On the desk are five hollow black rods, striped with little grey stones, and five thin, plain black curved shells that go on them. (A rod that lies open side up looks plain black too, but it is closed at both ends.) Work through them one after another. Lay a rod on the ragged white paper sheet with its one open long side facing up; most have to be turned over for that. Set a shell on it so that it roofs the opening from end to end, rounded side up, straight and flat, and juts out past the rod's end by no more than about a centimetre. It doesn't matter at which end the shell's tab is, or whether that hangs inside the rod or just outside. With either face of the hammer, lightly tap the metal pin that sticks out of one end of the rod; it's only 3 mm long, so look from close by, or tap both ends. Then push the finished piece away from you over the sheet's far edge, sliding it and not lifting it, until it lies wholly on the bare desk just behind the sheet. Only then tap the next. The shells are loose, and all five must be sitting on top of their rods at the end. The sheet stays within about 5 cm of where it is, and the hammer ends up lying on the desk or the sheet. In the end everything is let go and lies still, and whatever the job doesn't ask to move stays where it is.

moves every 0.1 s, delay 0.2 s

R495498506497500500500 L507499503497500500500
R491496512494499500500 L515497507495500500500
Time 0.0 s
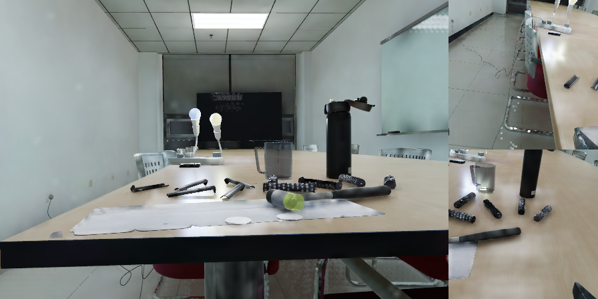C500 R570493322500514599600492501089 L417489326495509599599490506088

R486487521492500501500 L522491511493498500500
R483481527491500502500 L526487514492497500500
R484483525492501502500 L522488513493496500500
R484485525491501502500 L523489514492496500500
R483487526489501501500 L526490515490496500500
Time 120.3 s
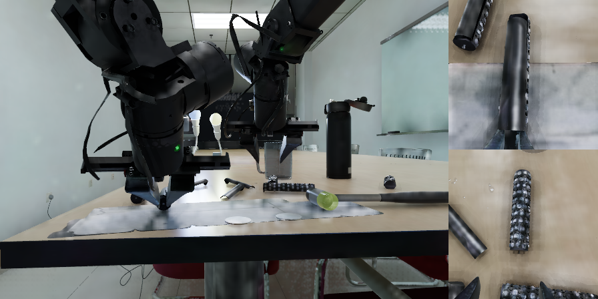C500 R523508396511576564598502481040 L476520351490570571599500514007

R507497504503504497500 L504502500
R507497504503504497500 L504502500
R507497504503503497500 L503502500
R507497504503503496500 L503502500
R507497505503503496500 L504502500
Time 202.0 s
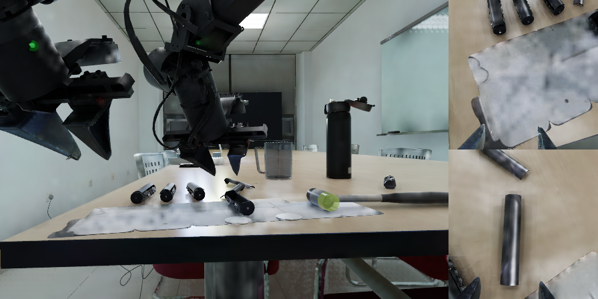C500 R500512376526574562592499462039 L460503332518571568597499475035

R500498500
R500498500
R500498500
R500498500
R500497500
R500497500
R500498500
R500498500
R500497500
R502500506
R504503512
R507507520
R507508522
R505507521
R502503513
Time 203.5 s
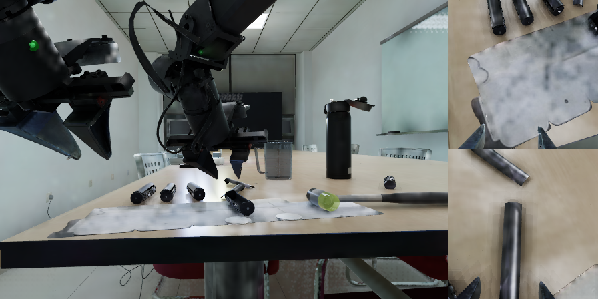C500 R502515382527574562592498461039 L460502332518571568597499475035

R499504508
R497506506
R498508507
R499506506
R499504506
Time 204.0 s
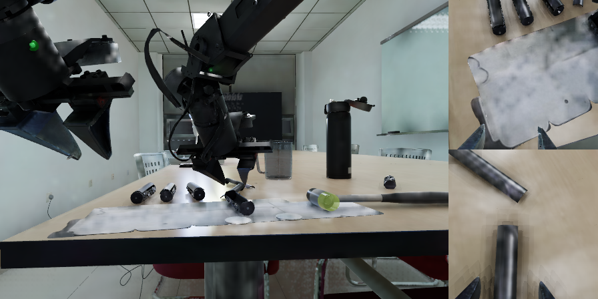C500 R505519387528574561592498461039 L460502332518571568597499475035

R498504504
R498506503
R497507501
R497505500
R497501500
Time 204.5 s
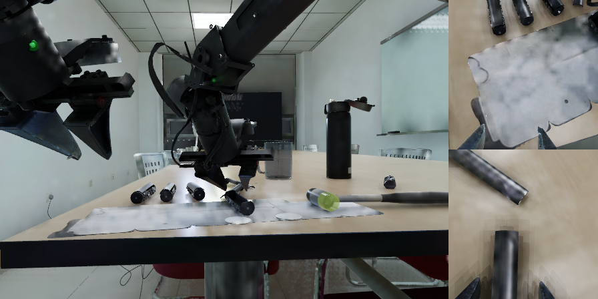C500 R505521388527574562592499461039 L460502332518571568597499475035

R497499500
R498499500
R497499500
R497499500
R497499501
R497498501
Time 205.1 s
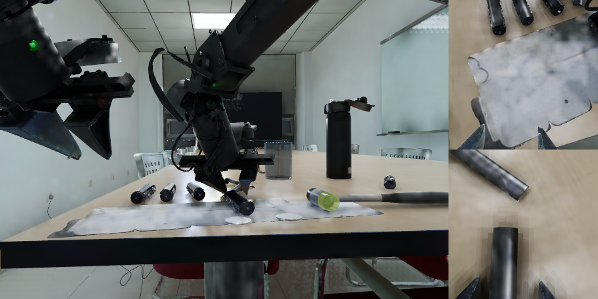C500 R505523388527574561592498461039 L460502332518571568597499475035

R497498500
R497498500
R497498500
R497498500
R497498500
R498498500
R498498500500499501462
R498498501500499501462
R498498500500499501476
R498499500500500501484
R499498500500500501484
R499498500500500501484
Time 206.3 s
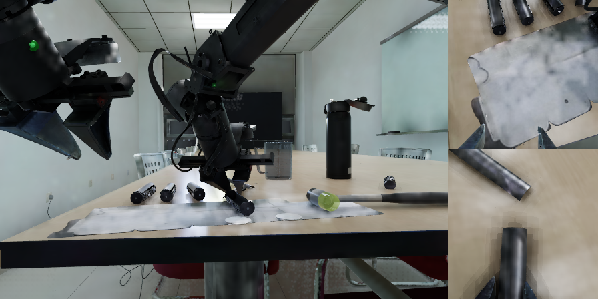C500 R505523388527574562592499462018 L460502332518571568597499475035

R499493500 L515500502
R499488500 L529499504
R500484499 L537498505
R500488499 L522497505
R502480493500497501490 L507498503
R504472488500494501490 L499498502
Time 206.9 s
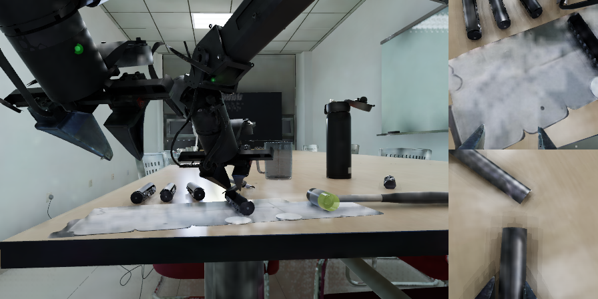C500 R504520388527574561592498462018 L470503333519572567596499473035

R506474478499489502490 L499498501
R507483471499485502490 L499498502
R507492466498482502490
R506494467498481502490
R502494479499486502490
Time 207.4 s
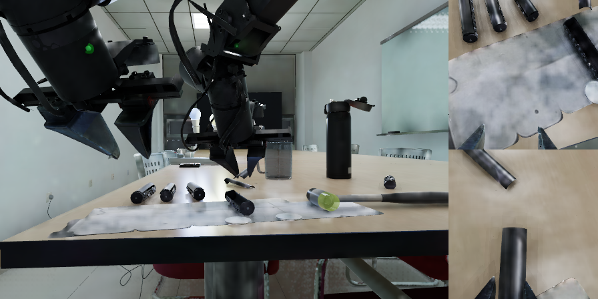C500 R509513375516577561597498478018 L471502333519571568597499475035

R503495479499486502490
R505497475499486502490
R505496478499488502490
R502494483500489502490
R503497484499490502490
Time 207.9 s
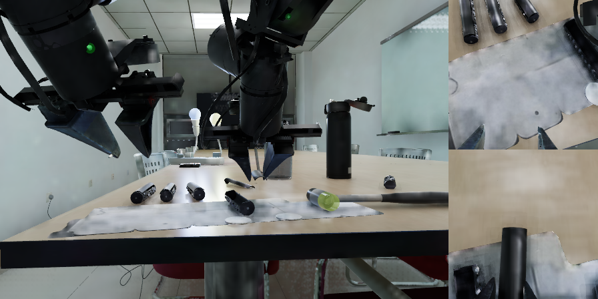C500 R512512362501580560600500499018 L471502333518571568597499475035

R502497486499491502490
R501497489500493501490
R501497491500494501490
R500497494500496501490
R499497495500496502490
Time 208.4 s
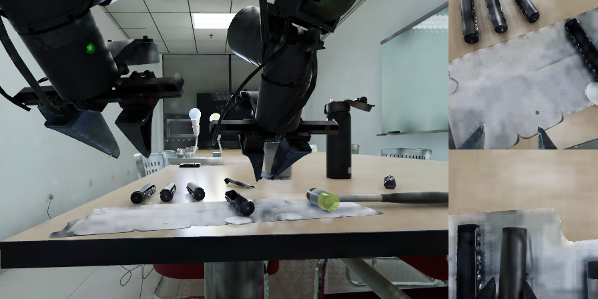C500 R514512356493581558599501511018 L471502333518571568597499475035

R500497494500496501490
R501498493500496501490
R501498494500496501490
R500498496500496501490
R499497499
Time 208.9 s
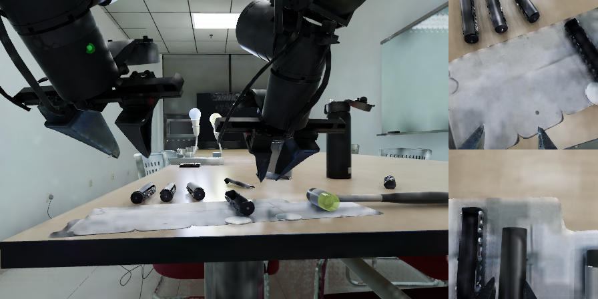C500 R515512352490582556599501516018 L471502333518571568597499475035

R498497500
R498498500
R498498501
R498498501
R498498501
R498498501
R499498501
R499498500
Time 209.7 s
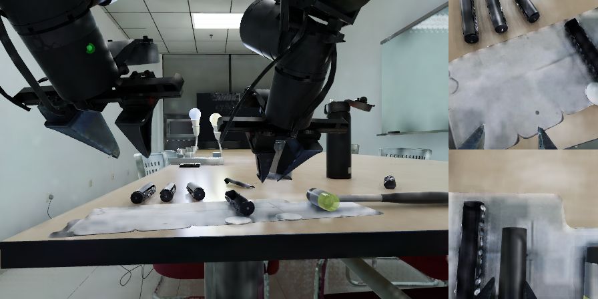C500 R515512352488582556598502518018 L471502333518571568597499475035

hold
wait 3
R495500501
R491501503
R483502506
R480504507
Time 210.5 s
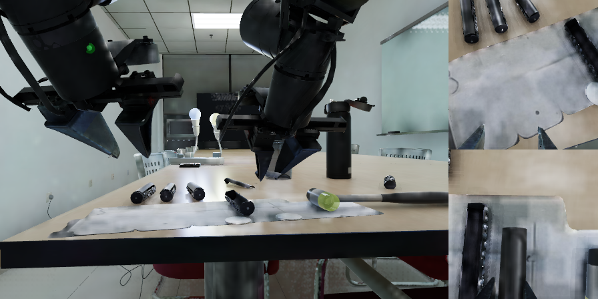C500 R513511352487581557598502519018 L471502333518571568597499475035

R484504505
R489505504500501499490
R491506504
R491506504
R494504503
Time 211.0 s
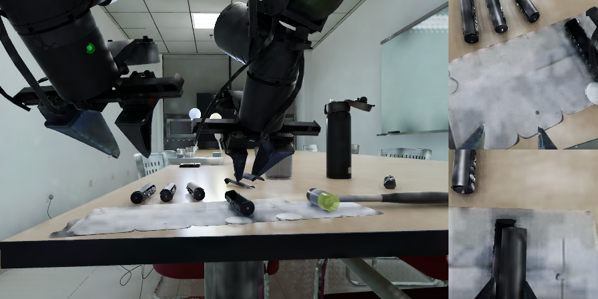C500 R506513355486581556598503520018 L471502333518571568597499475035

R497504503
R498506503
R498508502
R499506502
R500506501
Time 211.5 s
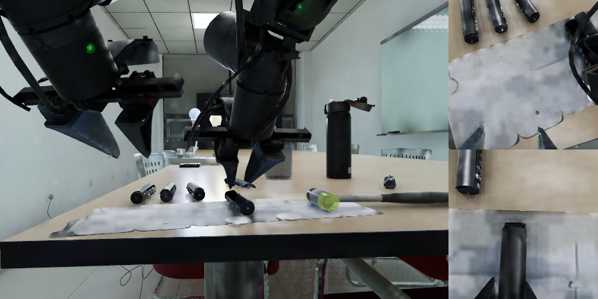C500 R503515356486581556598502520018 L471502333518571568597499475035

R501507501
R501506501
R501504501
R501502501
R501502501
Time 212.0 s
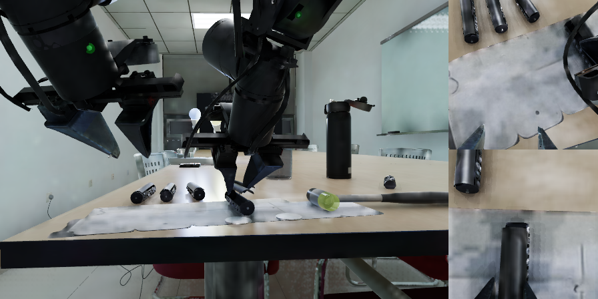C500 R503516356486581557598503520018 L471502333518571568597499475035

R501502500
R501502500
R501502501
R501502501
R502502501
R502502501
R502502501
R501502501
R502502501
R501502500
hold
R502502501
R502502501
R502502501
R502502501
R501502501
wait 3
R501500500501500500516
R501500500501500500516
R500500500500500500513
hold
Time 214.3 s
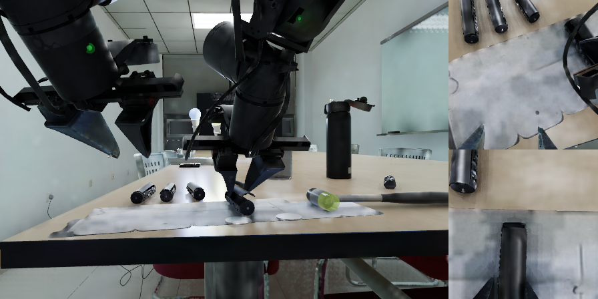C500 R504517356487581557598502519031 L471502333518571568597499475035

hold
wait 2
R501492500
R502484500500499500500
R507479500501495500500
R511477500501490501500
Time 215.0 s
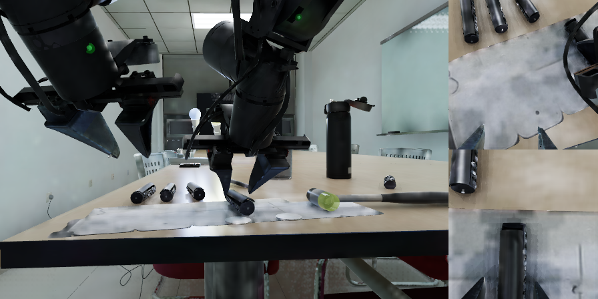C500 R504515356487581557598502519032 L471502333518571568597499475035

R517487500501484501500
R522496499501480501500
R523501500502478501500 L507500500
R521498501503477502500 L514500501
R516497501503478503500 L526500502
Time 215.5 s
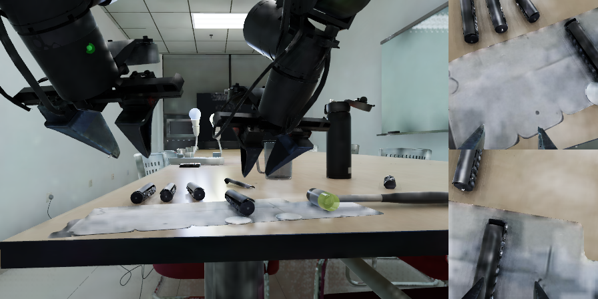C500 R514510356474580553592504539032 L472502334518571568597499475035

R515498500503479503500 L534500504
R511499499503482502500 L533500504
R511498499503483502500 L532499503
R512498499503483502500 L533499503
R513499498502484502500 L533500503
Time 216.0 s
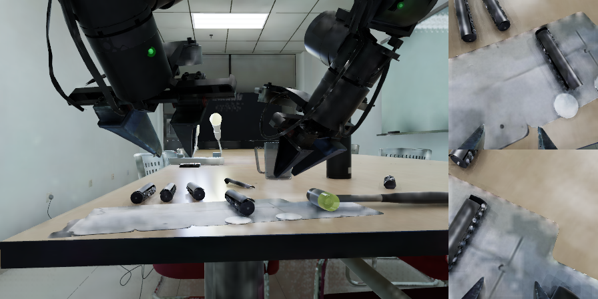C500 R523510357458578547578504562032 L486502335518571568597500475035

R516500496501481502505 L528501503
R520501497501478502505 L523500502
R520501496502476503500 L512500501
R520502495502475503500 L504500500
R520501495502475503500
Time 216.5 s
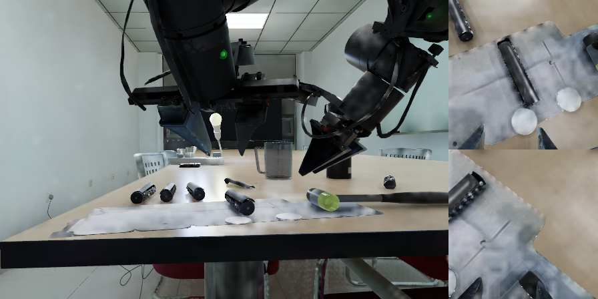C500 R533510358447576538562504578037 L499502337518571568597499475035

R521501495501475503500
R520500493501476504500
R520500492501476504500
R519500493501476504500
R517500492501478504500
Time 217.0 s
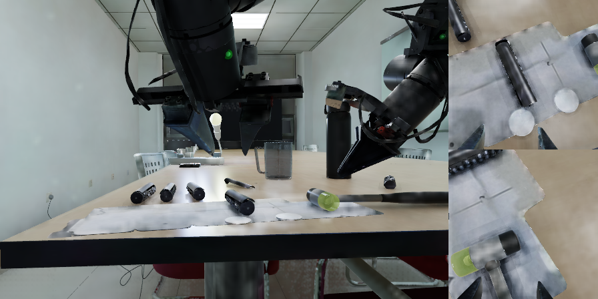C500 R546511359435574518528502596037 L499502337518571568597500475035

R510499491500484505500
R507498492500487505500
R506497495500489505500
R506497495499490504500
R504497495499492504500
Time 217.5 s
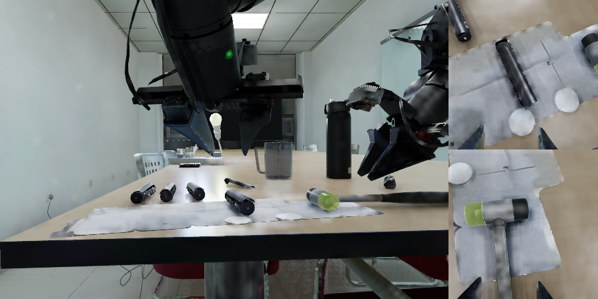C500 R554512359431572503504500600037 L499502337517571568597500475035

R503497494499493504500
R504498495499493504500
R505498495498493503500
R504499495498494503500
R500498494498496502500
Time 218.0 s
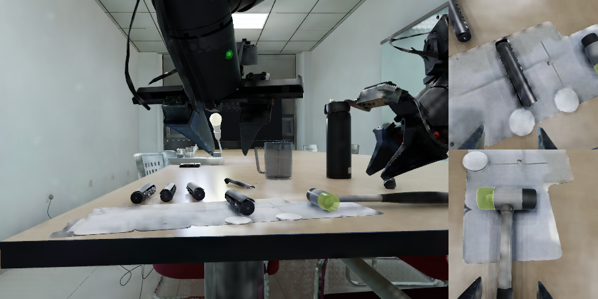C500 R558511359430571496492499600037 L499502337517571568597500475035

R498498495498499502500
R497498496498500502500
R497498496498500502500
R497498496498500502500
R497498496498500502500
R497498496498500502500
R497498496498500502500
R497498497
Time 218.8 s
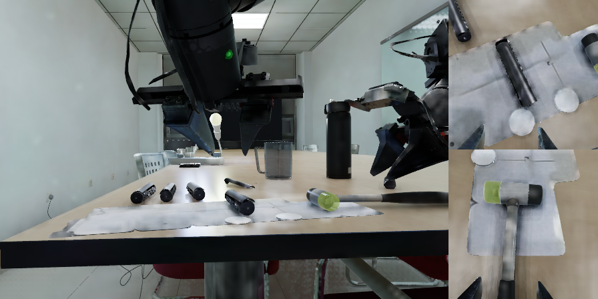C500 R559511358430571493489499599037 L499502337517571568597500475035

R497498498
R498498499
hold
hold
hold
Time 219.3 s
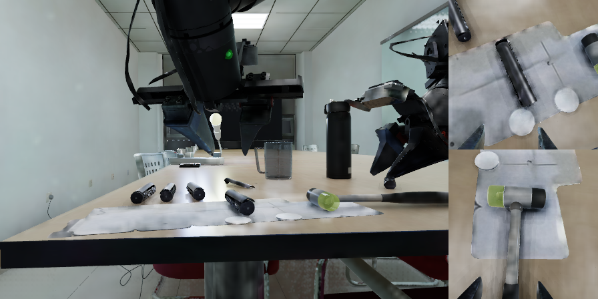C500 R558511358429570492489500599037 L499502337517571568597500475036

R500505500
R501510500500501501500
R501514501
R502515502
R502513502
R502511502501501500500
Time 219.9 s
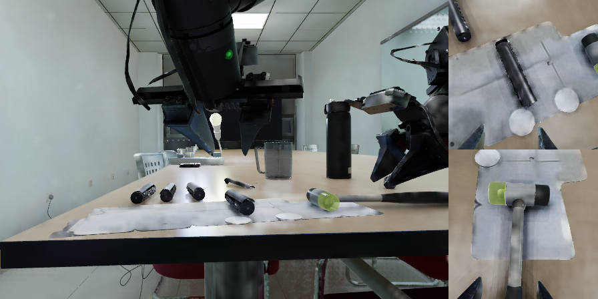C500 R558515357428569492490501599037 L499502337517571568597500475036

R501510502
R501506502
R501506502
R501508502
R501509502
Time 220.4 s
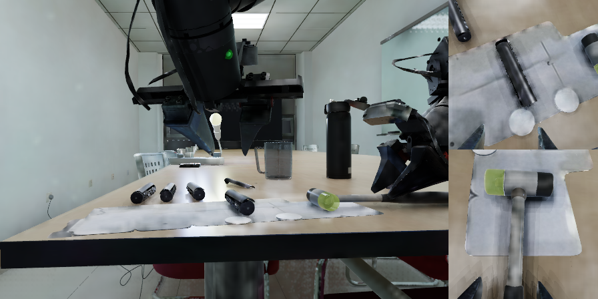C500 R558518357428569493490500600037 L499502337517571568597500475036

R501506502
R501502501
R501501501
R501501501
R501501502
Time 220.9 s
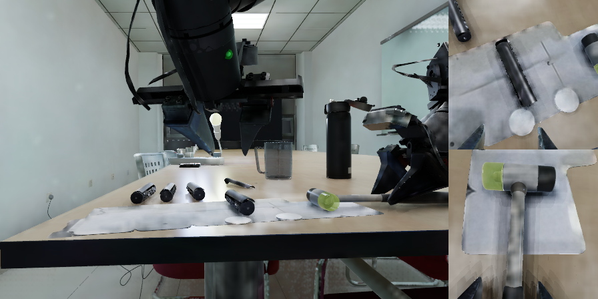C500 R558520357428569493490500600037 L499502337517571568597500475036

R501501502
R501501502
R501501502
R501501502
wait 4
R500500500500501500464
R500500500500501500464
